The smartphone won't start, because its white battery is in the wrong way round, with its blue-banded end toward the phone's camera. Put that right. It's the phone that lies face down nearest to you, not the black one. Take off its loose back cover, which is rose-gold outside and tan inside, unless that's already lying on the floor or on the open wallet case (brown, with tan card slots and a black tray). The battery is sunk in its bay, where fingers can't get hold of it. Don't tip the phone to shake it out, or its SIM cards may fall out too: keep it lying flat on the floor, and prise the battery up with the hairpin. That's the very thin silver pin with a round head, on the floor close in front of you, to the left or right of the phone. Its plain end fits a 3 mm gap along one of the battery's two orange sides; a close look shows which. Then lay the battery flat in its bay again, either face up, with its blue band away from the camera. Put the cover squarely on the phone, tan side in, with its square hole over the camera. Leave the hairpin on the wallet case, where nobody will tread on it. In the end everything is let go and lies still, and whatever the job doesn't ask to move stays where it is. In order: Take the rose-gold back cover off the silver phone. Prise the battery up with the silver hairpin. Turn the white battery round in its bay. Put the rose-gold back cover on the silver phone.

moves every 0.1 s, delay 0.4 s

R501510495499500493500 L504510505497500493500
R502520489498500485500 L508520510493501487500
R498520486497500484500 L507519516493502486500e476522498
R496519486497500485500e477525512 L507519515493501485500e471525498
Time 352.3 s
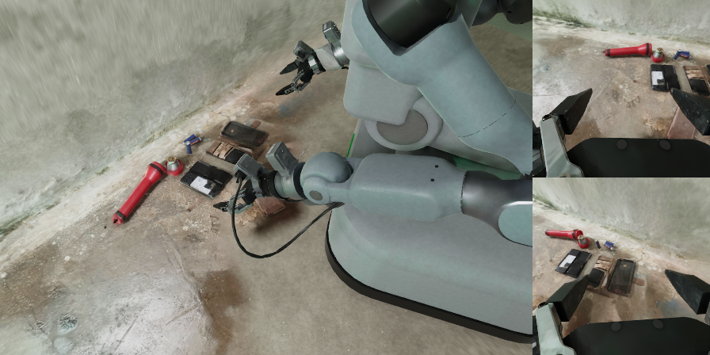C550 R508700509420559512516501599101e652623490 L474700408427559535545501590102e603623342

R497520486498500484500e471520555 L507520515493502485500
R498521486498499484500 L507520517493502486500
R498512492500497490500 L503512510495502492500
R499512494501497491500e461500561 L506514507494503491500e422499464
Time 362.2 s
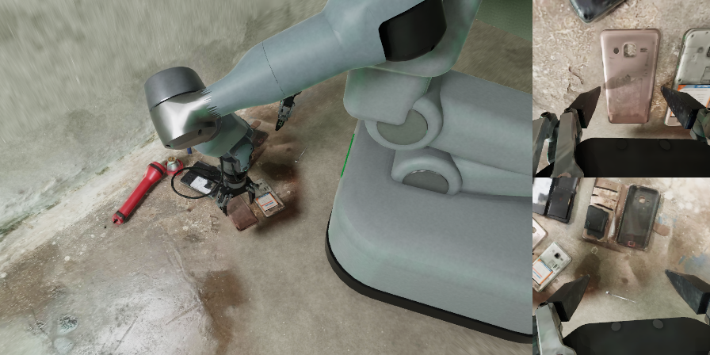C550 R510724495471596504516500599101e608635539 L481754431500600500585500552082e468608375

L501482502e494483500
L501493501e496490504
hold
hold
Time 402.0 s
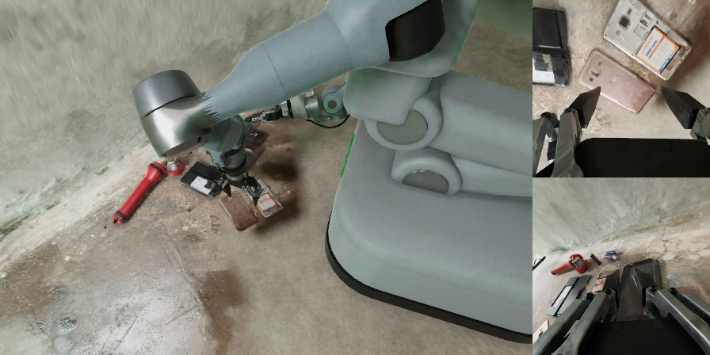C550 R483737511406532507521544587021e615646516 L485744432510599506590494458082e468603365

L496504500496472500500e506510498
L492508500497491504500
L492508500497497505500
L495508497497497504500e492496516
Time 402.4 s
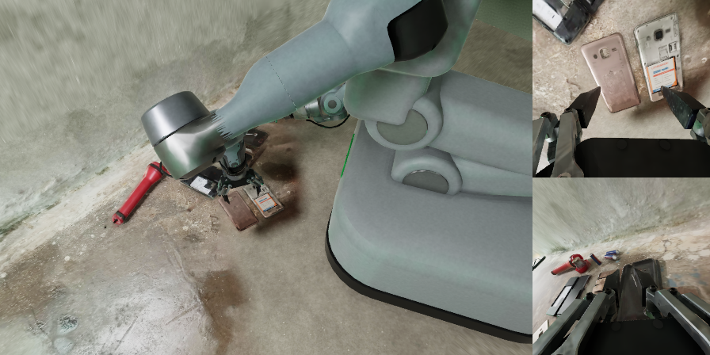C550 R483737511406532507521544587021e615646516 L486743433510599507596489524082e472608360

L494506500498498503500e489491519
L491505498497499504500
L491506497497498504500
L494506499498498503500e493495516
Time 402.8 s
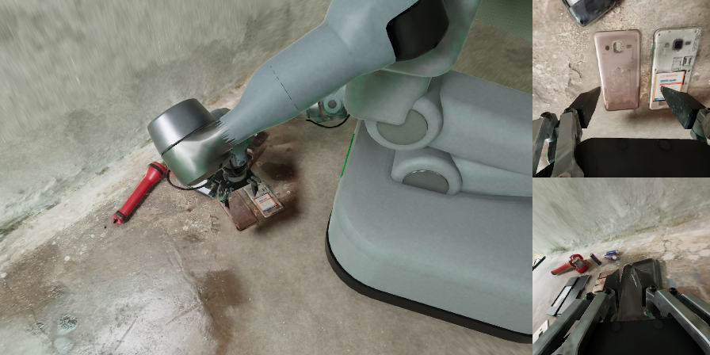C550 R483737511406532507521544587021e615646516 L484746432506600504587493548082e474612360

L497504499e493493513
L495500499
L497500499
L498500500
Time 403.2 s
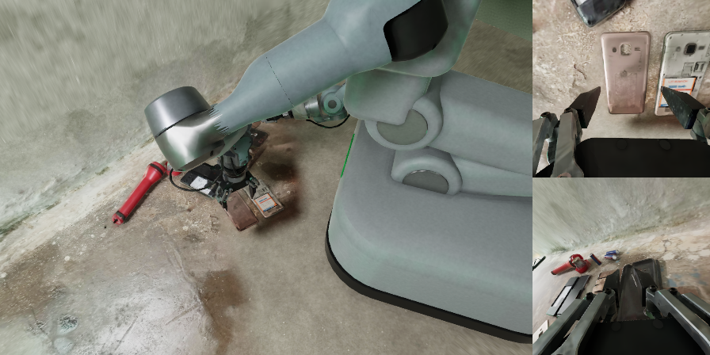C550 R483737511406532507521544587021e615646516 L482749432501600501586499552082e471610366

L498500500
L498500500
L498500500
hold
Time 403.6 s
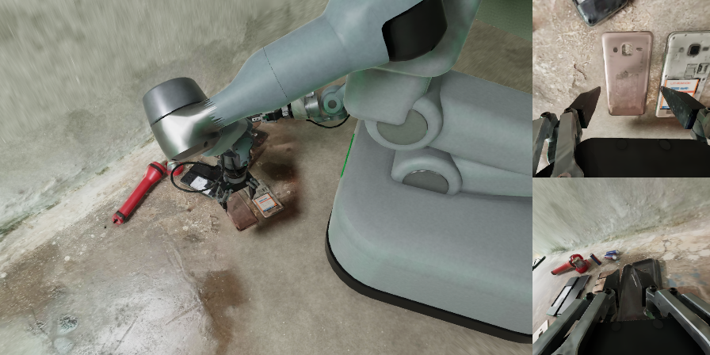C550 R483737511406532507521544587021e615646516 L482749432500600500586500552082e469609369

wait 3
L512496507500500500489
L525492515500500500489
L533491520501501499491
L523494513e496497515
L517500508e495497517
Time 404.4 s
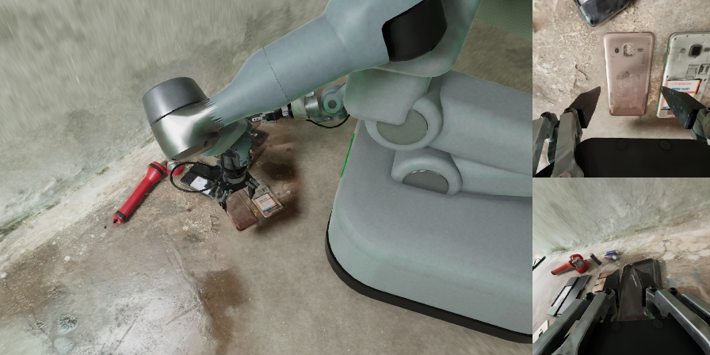C550 R483737511406532507521544587021e615646516 L481749431499600500585501552081e469609370

L514503507
L516505507
L515504506
L511503505
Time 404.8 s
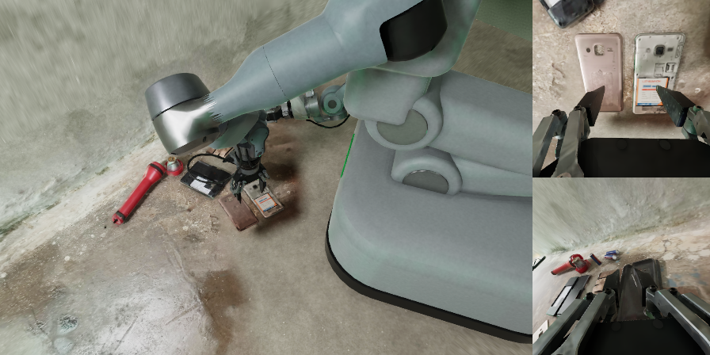C550 R483737511406532507521544587021e615646516 L491747437500600500585500552071e469610374

L509503505e499499512
L508503504e498498512
L506502503
L505502502
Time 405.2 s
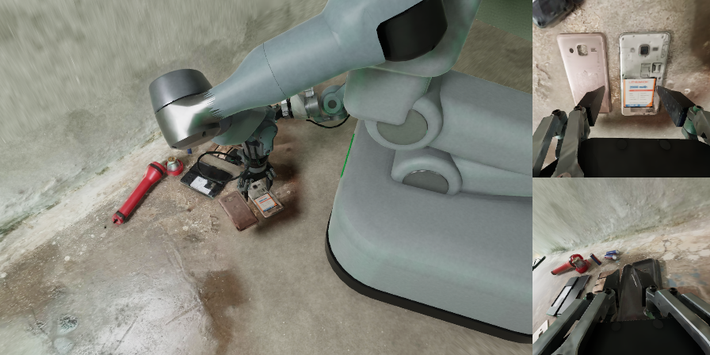C550 R483737511406532507521544587021e615646516 L495748440500600500586500551071e469611378

L507502503
L505501501
L503501501
hold
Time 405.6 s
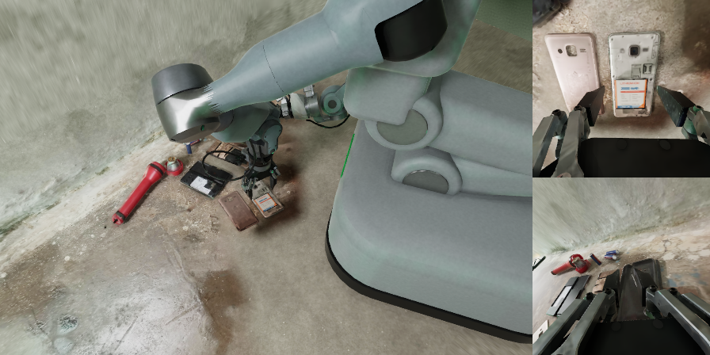C550 R483737511406532507521544587021e615646516 L498749442500600500586500552071e469612382

hold
hold
hold
hold
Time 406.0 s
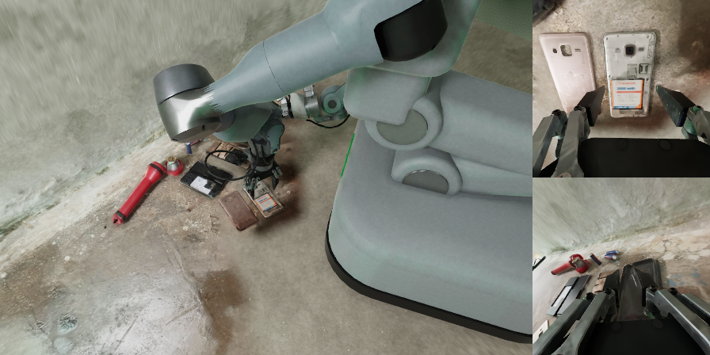C550 R483737511406532507521544587021e615646516 L500749442500600500586500552071e469612382

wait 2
L487500492500499500512
L475500485500499500512
L467500480499500501509
L479500487
L484500490
L485501490
L482501488e495488499
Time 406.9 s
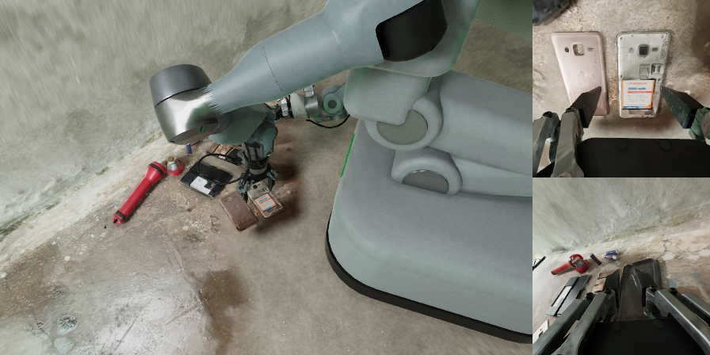C550 R483737511406532507521544587021e615646516 L494749439500600500585500552081e469610379

L486500490e495488502
L488499493
L491500495
L492500494
